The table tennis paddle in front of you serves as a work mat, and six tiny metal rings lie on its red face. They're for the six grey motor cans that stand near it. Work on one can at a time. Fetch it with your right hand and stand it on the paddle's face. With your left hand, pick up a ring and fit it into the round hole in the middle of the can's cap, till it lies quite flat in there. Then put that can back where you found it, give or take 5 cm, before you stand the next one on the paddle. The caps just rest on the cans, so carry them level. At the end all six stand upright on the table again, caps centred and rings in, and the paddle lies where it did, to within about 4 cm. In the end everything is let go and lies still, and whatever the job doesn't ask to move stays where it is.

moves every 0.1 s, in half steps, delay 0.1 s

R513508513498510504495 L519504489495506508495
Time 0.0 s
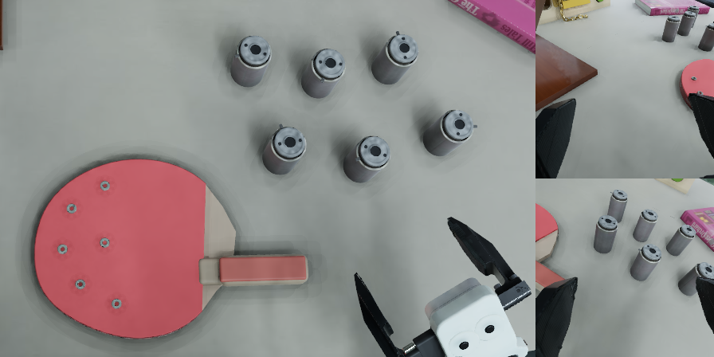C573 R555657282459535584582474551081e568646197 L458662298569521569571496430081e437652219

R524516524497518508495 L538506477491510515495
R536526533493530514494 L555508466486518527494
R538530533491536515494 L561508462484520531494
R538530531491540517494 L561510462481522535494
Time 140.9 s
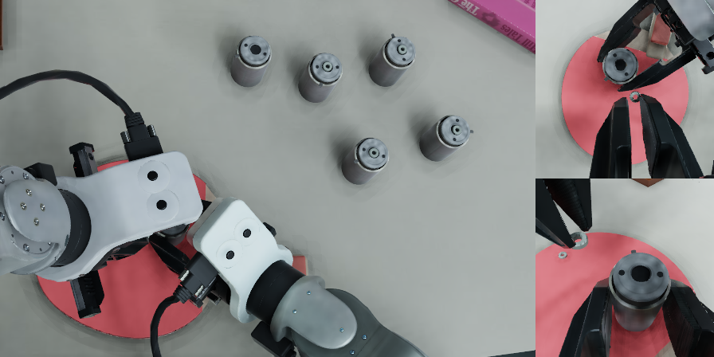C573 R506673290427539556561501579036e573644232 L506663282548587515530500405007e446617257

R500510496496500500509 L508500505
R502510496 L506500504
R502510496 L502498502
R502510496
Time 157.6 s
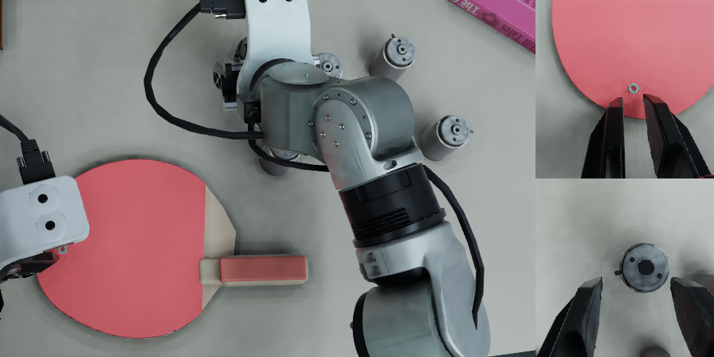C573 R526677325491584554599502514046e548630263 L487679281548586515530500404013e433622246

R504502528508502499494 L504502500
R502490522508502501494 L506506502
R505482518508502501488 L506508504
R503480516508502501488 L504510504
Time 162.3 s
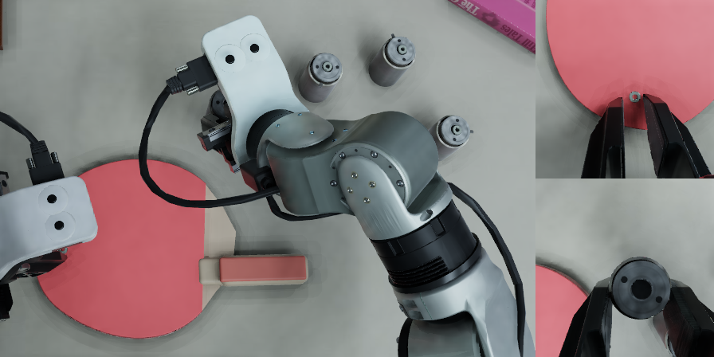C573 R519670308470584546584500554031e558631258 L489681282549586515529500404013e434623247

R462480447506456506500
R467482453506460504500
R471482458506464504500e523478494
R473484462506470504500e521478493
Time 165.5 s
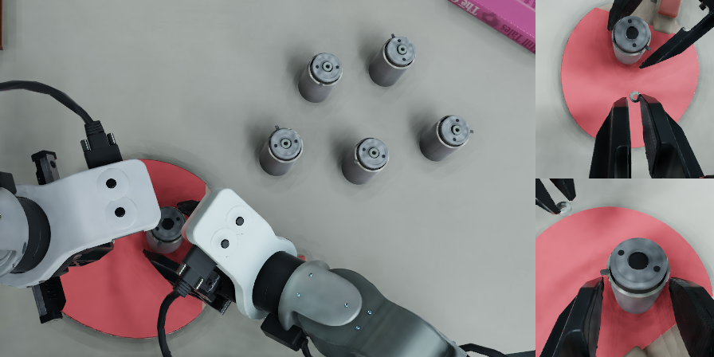C573 R506676288425548545553505584044e574640236 L500666282547587516530501405007e441618254

R499478516517500513500 L524478500
R499480512512500507500 L524480502
R499484508508500505500 L526478502
R500486506506500504500 L522482502
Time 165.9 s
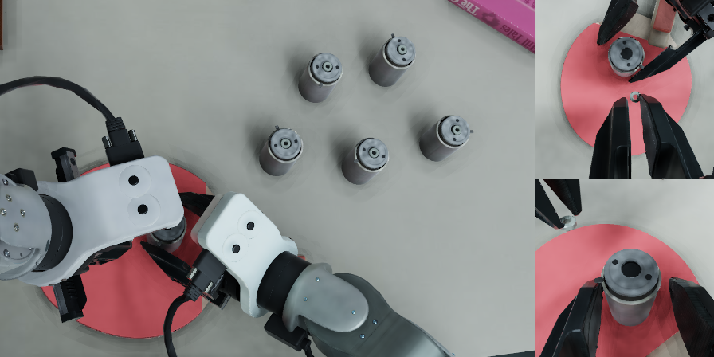C573 R506674289423542547553503585044e574642234 L503664282547587516531500405007e444617256

R500486506 L522484502
R500486506 L522486502
R500486506 L518490503
R500486506 L516494505
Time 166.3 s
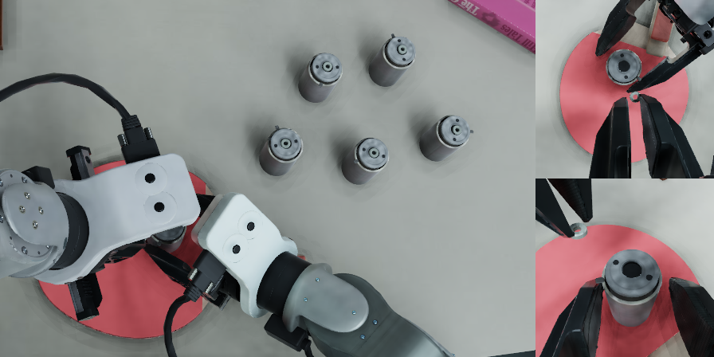C573 R506674289422542547553503585044e574642234 L505664282547587515531500405007e446617257

R500486506 L514494505
R500486506 L512496503
R500486506 L508494503
R500488506 L508492501
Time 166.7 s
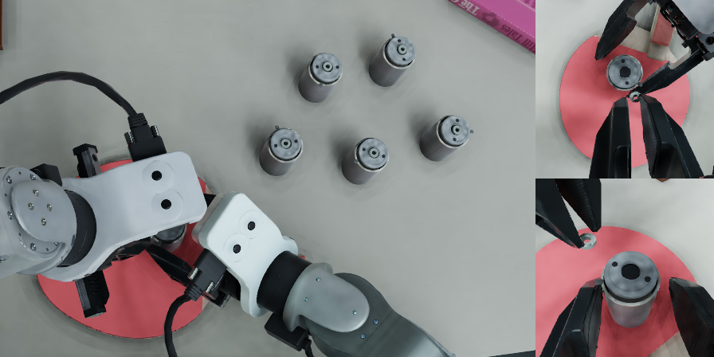C573 R506674289422541548553503585044e574642234 L506665283547587515531500405007e447617257

R500490504 L506492500
R500490504 L508492501
R500490504 L508492501
R500490504 L506490500
R500490504 L506490498
R500492504 L506490498
R500496502 L506490500
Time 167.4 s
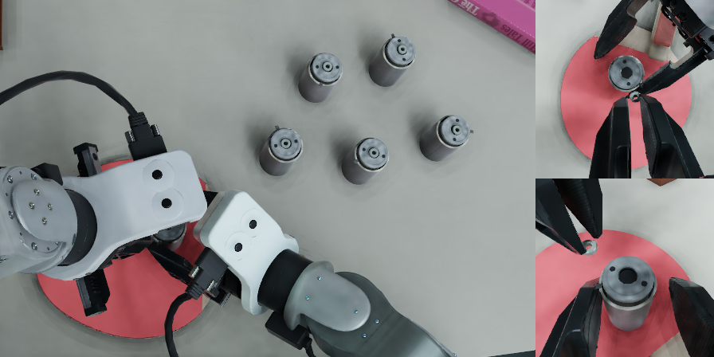C573 R506673289422540548553502585044e574642234 L506665283547587516531501405007e447618257

L508490499
L506490500
L506490500
L508490499
L506490500
L514494503
L518498503
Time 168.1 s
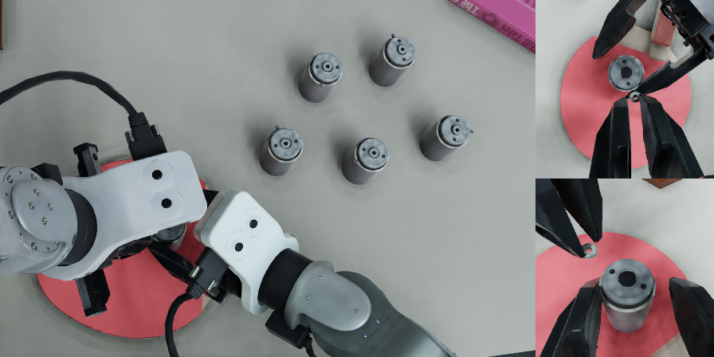C573 R506673289422540548553502585044e574642234 L506665283547587515531500405007e447618257

L518498505
L516498507
L518500507
L516500507
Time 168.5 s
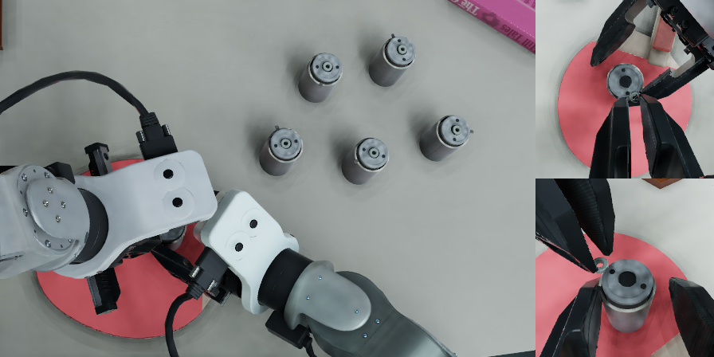C573 R506673289422540548553502585044e574642234 L509666284547587515531500405007e449618258

L511498509
L508496507
L508496505
L508492503
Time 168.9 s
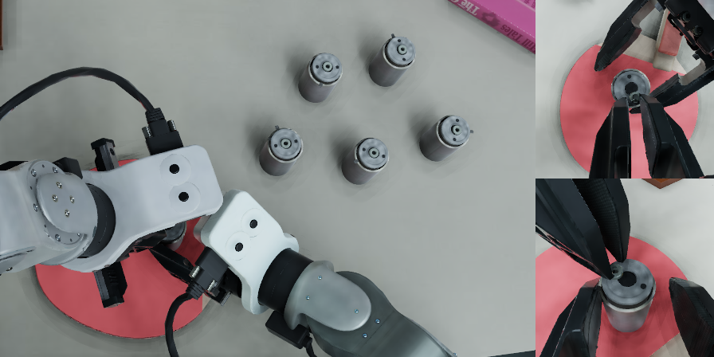C573 R506673289422540548553502585044e574642234 L509667285547587516531501405007e450619259

L508492501
L508492499
L508492499
L508492499
L508492499
L508492499
L508492499
L508492499
L508492499
L508492499
L508492499
L508492499
R500504496 L510492503
R499508492 L514492505
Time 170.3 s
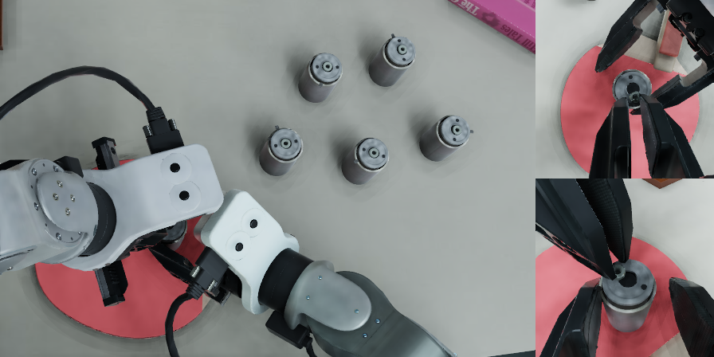C573 R506673290422540548553502585044e574642234 L509667285547587516531500405007e450619259

R499510490 L514492505
R499508492 L512492505
R496504494 L506496502
R496504496 L506496502
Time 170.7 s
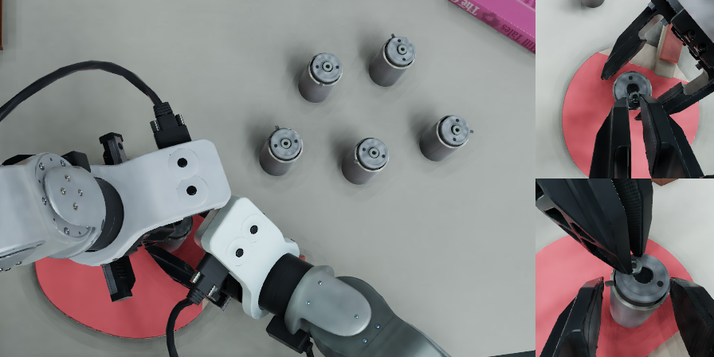C573 R506674289422540548553501585045e574642233 L511667286548586516531500405007e451619259

R496504496 L504498500
R496504496
R498504496 L502498498500502500514
R498502496 L502498498500502500505
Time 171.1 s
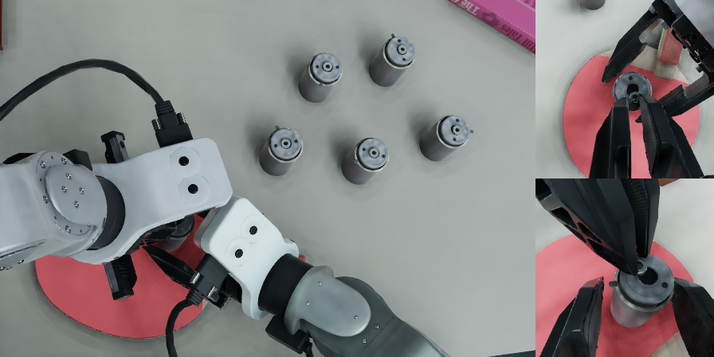C573 R506674289422540548553501585045e574642233 L511667286548586516531500405012e451619259

R498502496
R498504496 L504496500
R498504496 L504496500
R498502496 L504496500
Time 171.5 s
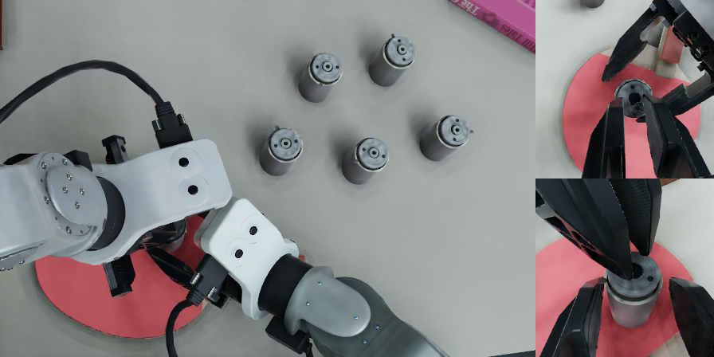C573 R506674289422540548553501585045e574642233 L511667286548587515531500405013e451619259

R498502496 L502494500
R498502496498500500495 L502488500
R498502496498500500495 L502482500
R498502496498500500494 L502482502
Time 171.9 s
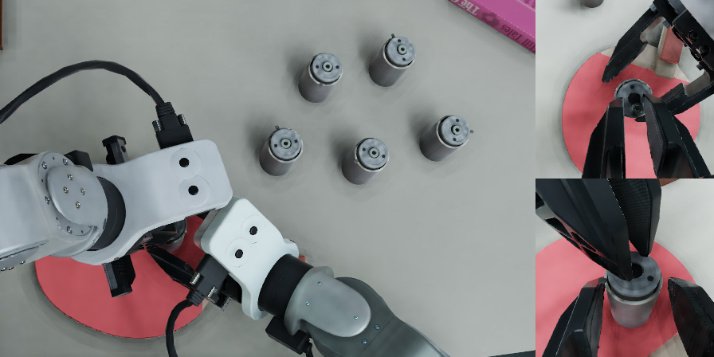C573 R506674289422540548553501585040e574642233 L510667286547587516531501405013e451619259

R498502496498500500494 L504484502
R498502496498500500494 L504488502500500498495
R498502496498500500494 L504490502502500498495
R498502498500500500494 L504494502
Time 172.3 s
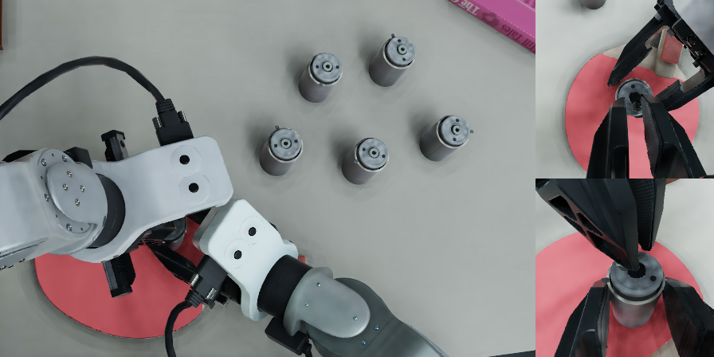C573 R506674288422540548553501585033e574642233 L510666286547587516531501405006e451618259

R500502500500500500494 L504496502
R500504500500502500494 L504500500
R500504500500502500495 L504502500
R500504500498502500495 L502504500
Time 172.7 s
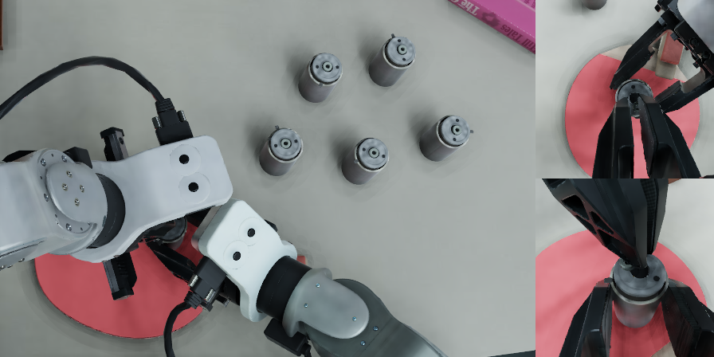C573 R506674288422540548553501585031e574642233 L511667286547587516531500405005e451618259

R500504500498500500507 L504504500
R500506500 L504504500
R500504500 L504504500
R500504500 L502504500
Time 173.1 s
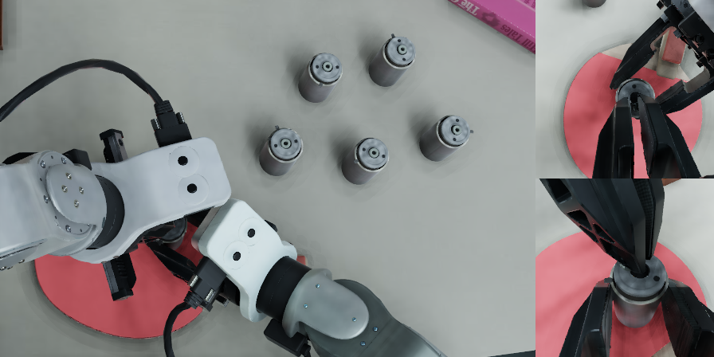C573 R506674288422540548553501585031e574642233 L511668286548586516531501405005e451619259

R500504500
R500504500 L500504498500502498496
R500504500
R500504500 L502504494
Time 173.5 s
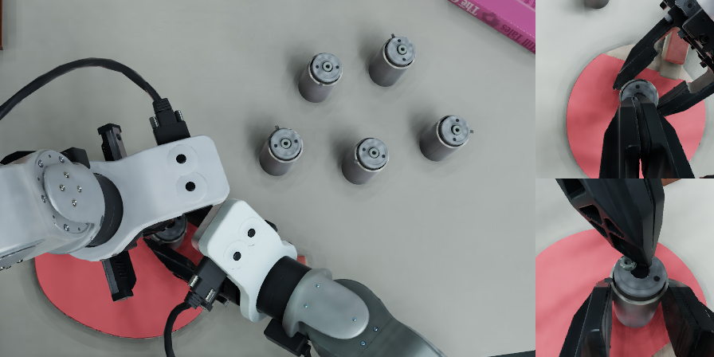C573 R506674288422540548553501585031e574642233 L510668287549586517531501405000e451619259

R500504500 L502504494
R500504500 L502502494
R500504500 L502502494498502500507
R500504500 L504492494
R500504500 L504480496
R500504500500502500514 L494478494
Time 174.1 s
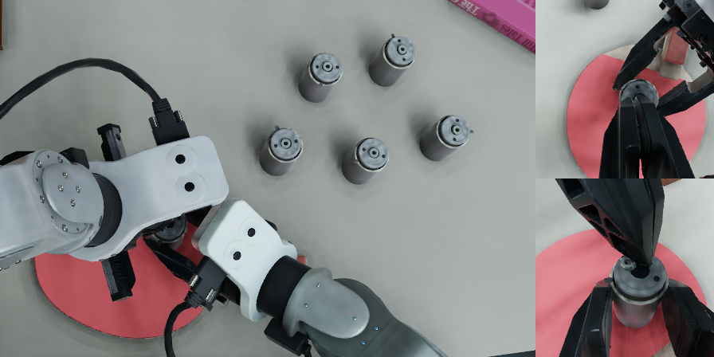C573 R506674288422540548553502585031e574642233 L510667287548586517530501405000e450619259

R502504500500502500514 L487476491
R500498500502500500509 L490482493
L493486491
R500496500 L493488491
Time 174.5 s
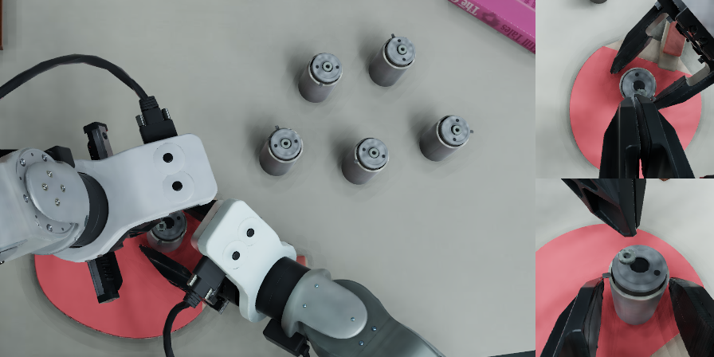C573 R506675288422541548553502585044e574642233 L508665286547587517531501405000e449617258

R500496500 L492486493
R500496500 L495488492
R500496500 L493488491
R500496502 L492488493
